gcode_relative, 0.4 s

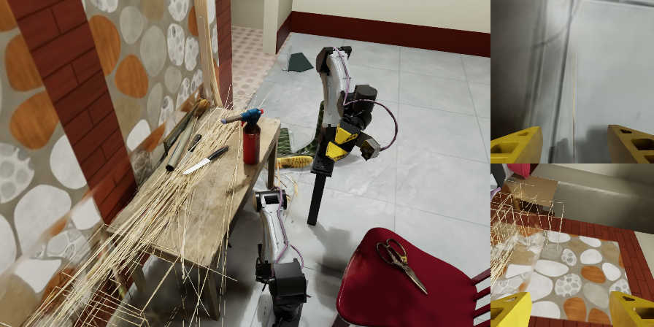R -30 3 733, 30 95 2, -20 4 98, 51. L 104 61 91, 6 -44 -90, -99 -15 1, 42. Camera -30 757 1324, 24 -70 -67, -95 -32 0

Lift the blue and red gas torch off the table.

T1 G91 G1 X0.0 Y0.0 Z0.0 A0.0 B0.0 C0.0 S52.3
T2 G91 G1 X6.6 Y-20.4 Z95.4 A-6.9 B-1.7 C2.6 S93.9
